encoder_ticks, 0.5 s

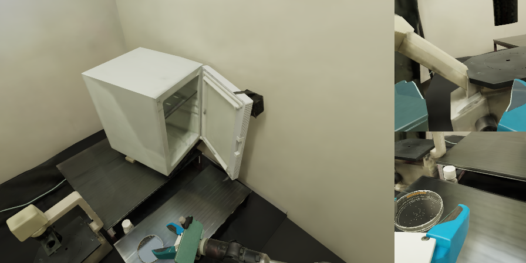R joints 21 53 -31 12 3 128, 353 -147 207, 89 28 -36, 30 -95 -1, 94. L joints -2 88 -35 0 -50 148, 509 233 210, 100 -9 3, -8 -98 -15, 143. Camera 34 5 1041, 50 -56 -66, -76 -65 -1
2288,2650,1698,2183,2077,3500,94,2025,3053,1647,2046,1475,3736,143

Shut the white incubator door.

2156,2549,1652,2123,2200,3555,59,2025,3053,1647,2046,1475,3736,143
